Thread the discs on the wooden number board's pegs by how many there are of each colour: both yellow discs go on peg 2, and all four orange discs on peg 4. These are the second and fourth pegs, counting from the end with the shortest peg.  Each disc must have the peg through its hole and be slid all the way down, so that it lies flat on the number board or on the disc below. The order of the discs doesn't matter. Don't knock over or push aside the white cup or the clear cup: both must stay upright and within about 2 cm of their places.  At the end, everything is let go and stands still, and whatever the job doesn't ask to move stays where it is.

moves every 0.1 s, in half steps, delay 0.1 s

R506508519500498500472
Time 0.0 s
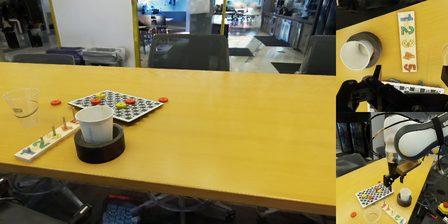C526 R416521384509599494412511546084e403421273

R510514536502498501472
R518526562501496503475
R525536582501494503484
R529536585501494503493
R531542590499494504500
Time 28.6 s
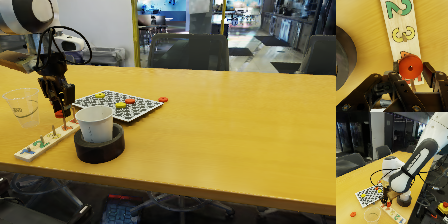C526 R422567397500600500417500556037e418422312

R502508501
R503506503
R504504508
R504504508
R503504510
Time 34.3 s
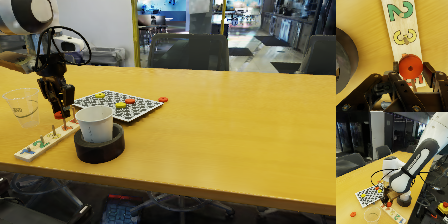C526 R422568396500600499417500556037e418422311

R501510520
R501510520
R501510520
R501510520
R501510520
R502510518
R501508515
R503506510
R502506505
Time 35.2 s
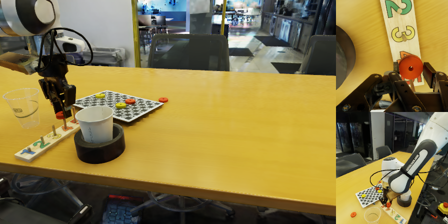C526 R422568398500600499417501555037e419423313

R502506501
R501506498
R501506498
R501506498
R501494498
R500484500
R500474500
R501464498
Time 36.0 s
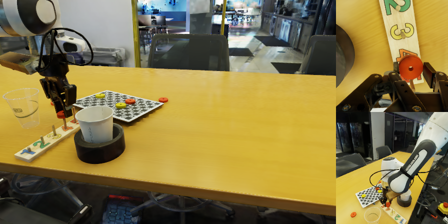C526 R422568399500600500417500556037e419423314

R499466491
R501470481
R499478474
R500486470
R500488470
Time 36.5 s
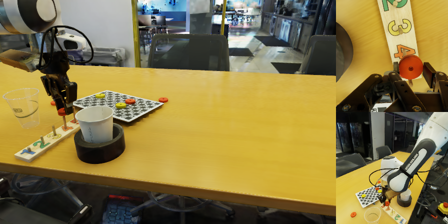C526 R422567401500600501418500557037e419423313

R500492470
R501494475
R500494477
R499496478
R501494481
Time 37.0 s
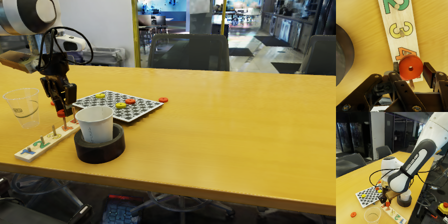C526 R422568399500600500418500557037e419423313

R501494481
R500492483
R500492483
R500492483
R502492484
R500490487
R502488490
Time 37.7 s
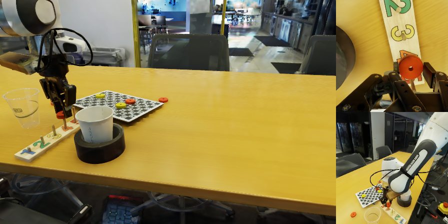C526 R422568398500600500418500557037e419423313

R501490492
R501492496
R501496498
hold
hold
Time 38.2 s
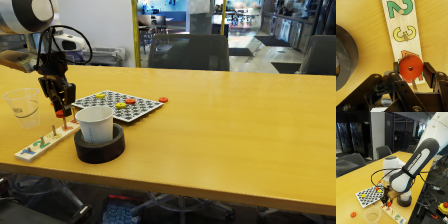C526 R422567397500600501417500556037e418422311

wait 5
R497504503
R497508503
R497510503
R497514503
R497516503
R496518505
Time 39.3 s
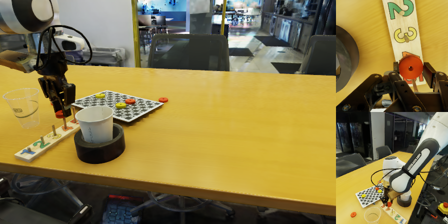C526 R422567396500600500417500556037e418422311

R497516508
R498514510
R499512515
R500510517
R502510518
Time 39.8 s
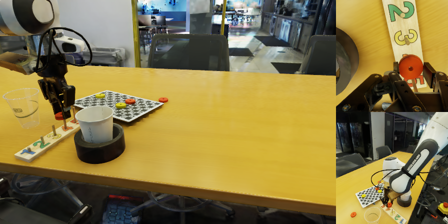C526 R422568396500600499417501556037e418422312

R501508520
R501508520
R502510518
R501510515
R501510515
R501510515
R502508513
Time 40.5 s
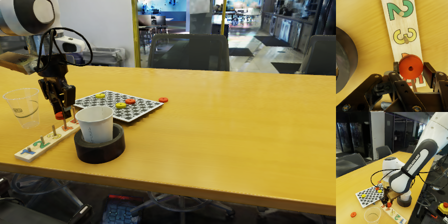C526 R422568397500600499417500556037e419423312

R502508511
R502506507
R501506503
hold
hold
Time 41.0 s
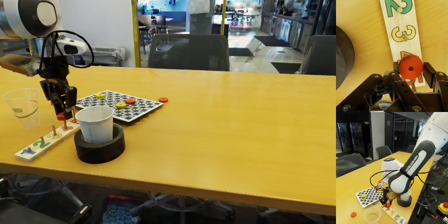C526 R422570398500600499417500556037e420423314

R500494500
R500494500
R500494500
R501496498
R501496498
R501496498
R501496498
R501496498
R501496498
R501496496
R501498496
R499500496
R500500494
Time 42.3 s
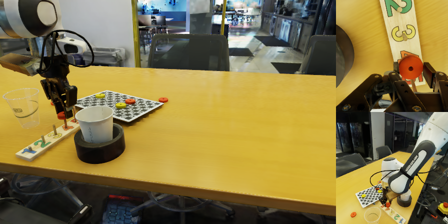C526 R422569399500600500417500556037e420423314

R500500494
R498504493
R498508493
R497512490
R497518490
R496518492
R498522495
R496526499
R497526501
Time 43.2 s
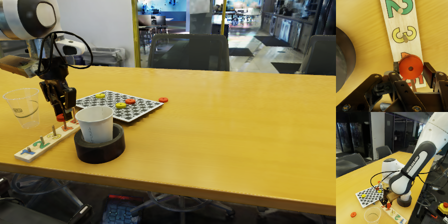C526 R422570397501600499417501556037e420423314

R495530502
R494532504
R494530504
R496532505
R495532507
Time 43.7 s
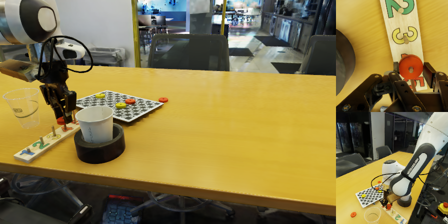C526 R422573397501600499417501556037e420424316

R495528507
R493530506
R493532506
R495530507
R495528507
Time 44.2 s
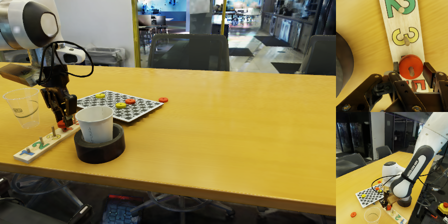C526 R422575397501600499417502556037e421425318

R495524507
R495520509
R495518509
R495516509
R495516509
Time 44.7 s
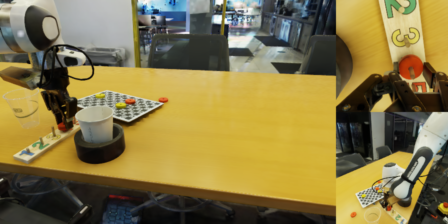C526 R422577397501600499417501556037e422426319

R495516509
R495514507
R497510508
R500504506
R500500506
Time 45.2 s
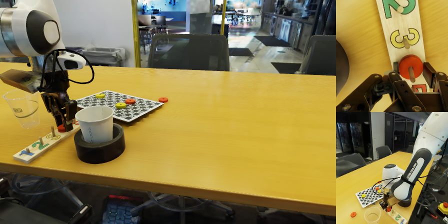C526 R421579397500600500417500556037e423426321

R501500504
hold
hold
hold
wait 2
R501500498500500500515
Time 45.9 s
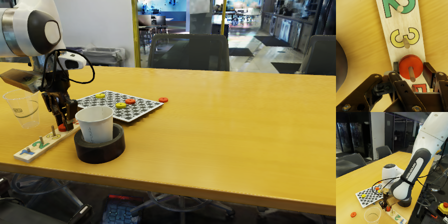C526 R421579398500600500417500556037e423427321

R501500498500500500515
R501492498500500500519
R501482498500500500513
R500456500498498499505
R501428498498496499500
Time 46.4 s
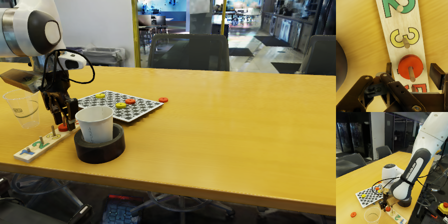C526 R421578398500600500417500556056e423426321

R516400510496492501500
R531380520496488501500
R551402536496488501500
R560432545497488503500
R561464548497490503500
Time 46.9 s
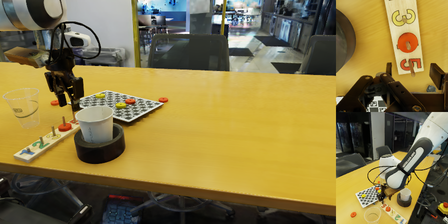C526 R426565404501600500416501554056e421424315

R562488552494490504500
R563504559493490506500
R564510564492490505500
R567518567492488505500
R566520569492488504500
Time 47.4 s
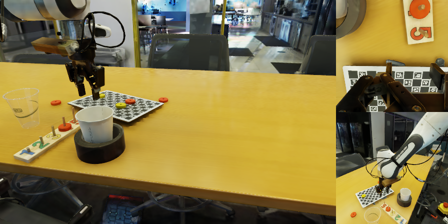C526 R438562415501600499414501551056e426426320

R564520568494488504500
R564524570494488504500
R561526567494488504500
R551524557494488504500
R540528547494488504500
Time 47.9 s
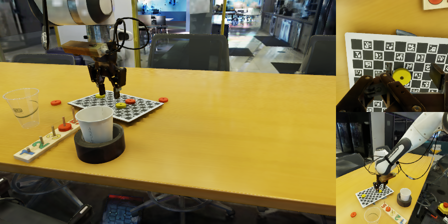C526 R451566427500600498412501548056e433434331

R531530537494488504500
R523528530494488504500
R514518520494490504500
R507516511494490504500
R503512503495488502500
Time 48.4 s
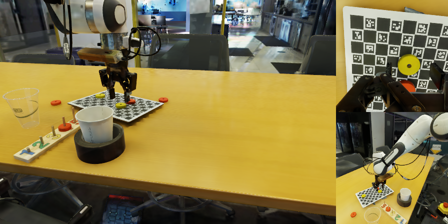C526 R456572433499600496410501544056e438441338

R500512500495488502500
R499510497497490503500
R499510497497492503500
R498510499497492503500
R500506500499492504500
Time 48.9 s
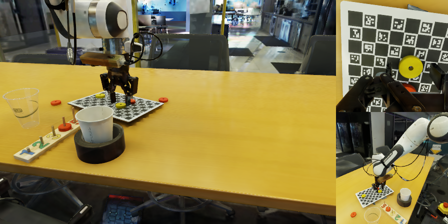C526 R457576433499600495409501542056e439443340

R499502502499494502500
R499500502499494502500
R499496502499494502500
R499494502
R499494502
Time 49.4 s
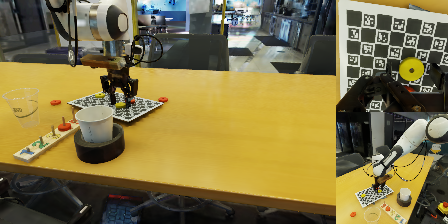C526 R457578433499600494409501541056e439444341

R499494502
R498494499
R498496499
R497496497
R497496497
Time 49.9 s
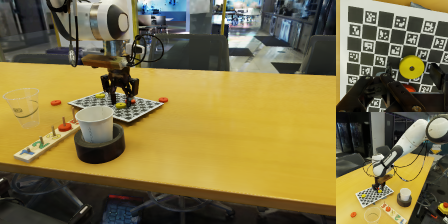C526 R457577433499600494408501539056e439444341

R497498497
R497498497
R496498499
R496498499
hold
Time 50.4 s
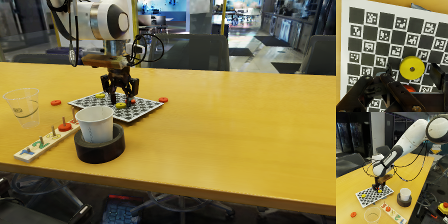C526 R457577433499600494408501539056e439444341

hold
R498498499500500500460
R498498499500500500460
R498498499500500500460
R500498500500500500460
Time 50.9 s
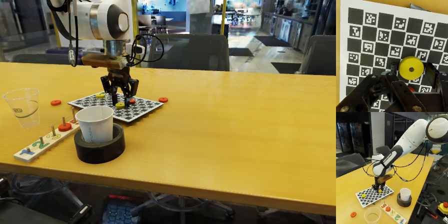C526 R457577433498600494408501539040e439444341

R501498498500500500463
R501498498500500500463
R501498498500500500463
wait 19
R500490500
R500480500
R494460493503498499490
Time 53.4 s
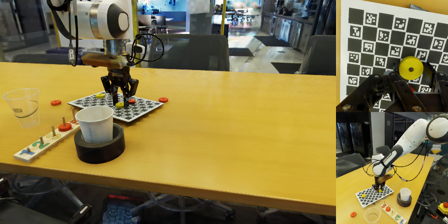C526 R457577433498600494408501539037e439443340

R490442488
R474436465503496499490
R461436443
R461450439
R454460428503496499490
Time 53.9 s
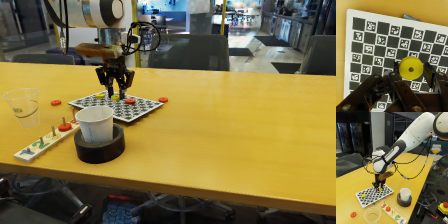C526 R453568430498600495407500538037e436438335

R451468425
R456476433
R455480432505498498490
R453484432508498496490
R457486442508498496490
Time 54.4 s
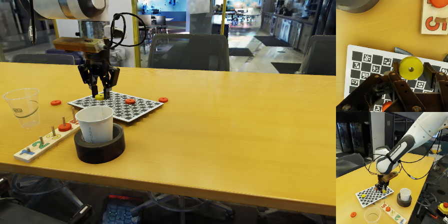C526 R444563417498600493407501536037e430430325

R454488439510498497490
R451488435510498497490
R457488444510498497490
R454490440510498497490
R452490440510498495490
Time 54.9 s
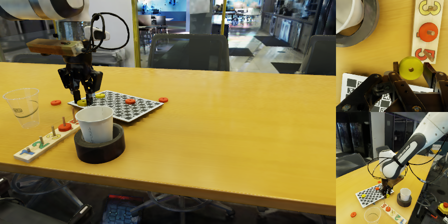C526 R435562404498600493406500534037e423424316

R455492447510498495490
R452494444510496495490
R449496441510496497490
R455496449510496497490
R453500449512496496490
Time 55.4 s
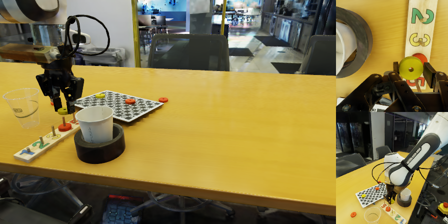C526 R424563390498600494405500533037e416421306

R452502451512498496490
R455504454512498496490
R461510462510498497490
R469512474510498497490
R476514485510498497490
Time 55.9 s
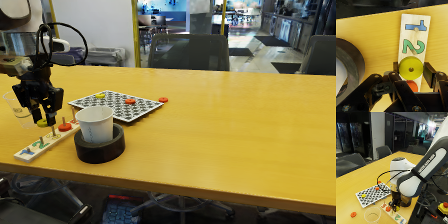C526 R417566380499600495405501531037e411419299

R479514494511498498490
R480510501511500498490
R484510509509500499490
R488510515509500499490
R491510520509500499490
